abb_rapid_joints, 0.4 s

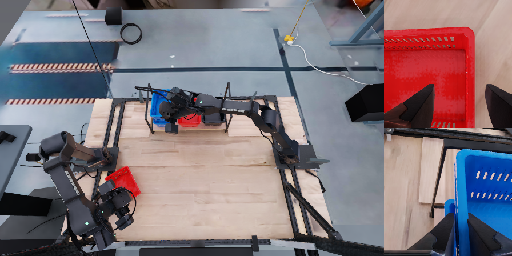R joints -16 131 121 -29 -4 -18, 162 154 185, 14 76 -64, 98 -2 18, 6. L joints -64 97 68 -75 -19 -96, -191 302 106, 36 -20 -91, -82 -53 -21, 34. Camera -258 14 916, 44 0 -90, -1 -100 -1
T_ROB_R: MoveAbsJ [-15.6,131.4,120.9,-28.6,-4.0,-17.5], vmax, fine, tool0;
T_ROB_R: g_MoveTo 6.1;
T_ROB_L: MoveAbsJ [-63.7,96.5,68.3,-75.2,-19.1,-96.2], vmax, fine, tool0;
T_ROB_L: g_MoveTo 33.6;

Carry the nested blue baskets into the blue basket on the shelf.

T_ROB_R: MoveAbsJ [-16.0,132.6,122.7,-29.1,-4.3,-18.0], vmax, fine, tool0;
T_ROB_R: g_MoveTo 0.0;
T_ROB_L: MoveAbsJ [-64.6,97.9,69.3,-75.4,-18.8,-97.7], vmax, fine, tool0;
T_ROB_L: g_MoveTo 33.9;
